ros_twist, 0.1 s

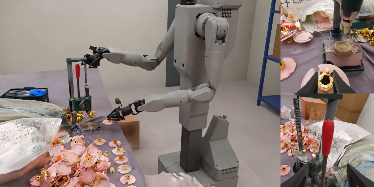R 764 -109 413, 68 71 -20, 73 -65 19, 56. L 664 83 100, 95 -10 -30, -10 -99 0, 20. Base. Camera 1051 1800 906, -31 -89 -34, -94 33 0

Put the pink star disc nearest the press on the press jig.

right_twist: {linear: {x: 0.030, y: 0.039, z: 0.007}, angular: {x: 0.03, y: -0.07, z: 0.11}}
right_gripper: {position: 0.056}
left_twist: {linear: {x: 0.047, y: -0.019, z: -0.005}, angular: {x: 0.00, y: 0.00, z: 0.00}}
left_gripper: {position: 0.006}
cmd_vel: {linear: {x: 0.000, y: 0.000}, angular: {z: 0.00}}
